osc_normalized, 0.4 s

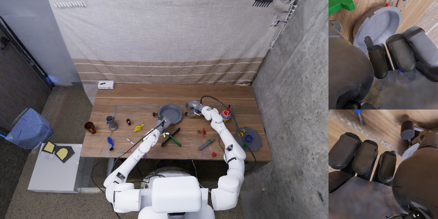R 716 -145 75, 1 26 -97, -100 1 0, 56, tips -55 -132 234, -55 -198 235, -22 -142 136, 2 -144 130, 17 -149 127. L 570 43 93, 28 16 -95, 94 -23 24, 47, tips -77 141 216, -75 197 217, -40 150 120, -16 154 117, 1 158 112. Camera -108 40 1402, 54 1 -84, -1 -100 -2

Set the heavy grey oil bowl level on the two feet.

[0.000, 0.000, 0.000, 0.000, 0.000, 0.000, -0.14, 0.000, 0.000, 0.000, 0.000, 0.000, 0.000, 0.000, 0.000, 0.000, 0.000, 0.000, 0.000, 0.000, 0.000, 0.000, 0.233, 0.193, -0.005, -0.340, 0.047, 0.277, -0.05, 0.000, 0.000, 0.000, 0.000, 0.000, 0.000, 0.000, 0.000, 0.000, 0.000, 0.000, 0.000, 0.000, 0.000, 0.000]
